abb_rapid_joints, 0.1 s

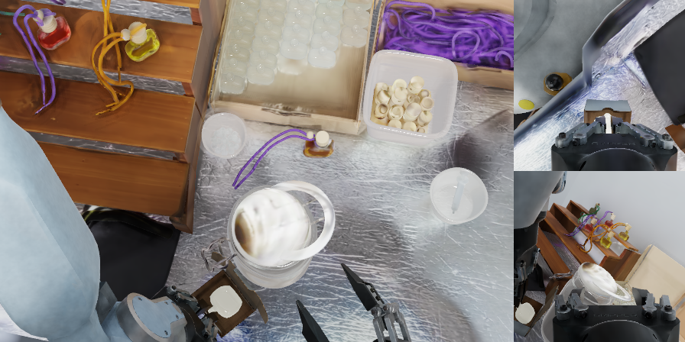R joints -113 40 9 132 -26 9 15, 231 -39 197, 73 66 -21, 64 -54 54, 68. L joints -33 -70 127 -136 69 21 53, 193 88 40, 26 -22 -94, 63 77 0, 9. Camera 128 14 1008, 26 5 -96, 20 -98 0
T_ROB_R: MoveAbsJ [-112.8,40.4,8.7,131.7,-26.3,8.6,15.4], vmax, fine, tool0;
T_ROB_R: g_MoveTo 68.3;
T_ROB_L: MoveAbsJ [-33.5,-70.0,127.5,-136.2,68.8,20.9,53.1], vmax, fine, tool0;
T_ROB_L: g_MoveTo 9.0;

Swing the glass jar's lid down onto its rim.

T_ROB_R: g_MoveTo 67.7;
T_ROB_L: MoveAbsJ [-32.1,-69.4,126.9,-135.0,69.4,20.0,53.2], vmax, fine, tool0;
T_ROB_L: g_MoveTo 0.0;
